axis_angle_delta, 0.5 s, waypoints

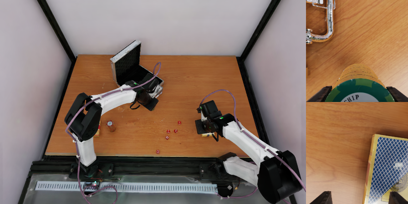R 211 -232 71, 37 7 -93, 19 -98 0, 42. L 331 28 93, 30 -25 -92, -63 -78 0, 40. Camera -175 4 934, 52 1 -85, 1 -100 -1

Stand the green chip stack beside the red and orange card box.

right position: 8.4 13.5 0.7; rotation: 0.19 -0.39 0.90 14.9; gripper: 4.2
left position: -1.0 17.2 4.1; rotation: -0.02 -0.03 1.00 27.3; gripper: 0.0
